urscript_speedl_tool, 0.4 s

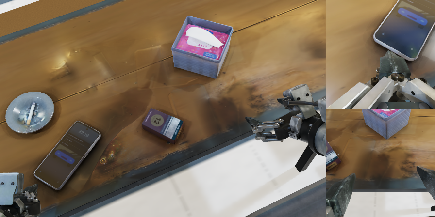R 183 731 434, -39 63 68, 86 -2 51, 85. L -327 831 305, 1 73 68, 100 0 -1, 0. Camera 868, -4 85 52, 100 5 0

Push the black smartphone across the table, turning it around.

speedl(in_tool([-0.022, 0.077, -0.076, -0.17, 0.03, 0.16]), a=5) # right
rq_move(8) # right
speedl(in_tool([0.001, 0.001, 0.000, 0.00, 0.00, 0.00]), a=5) # left
rq_move(255) # left
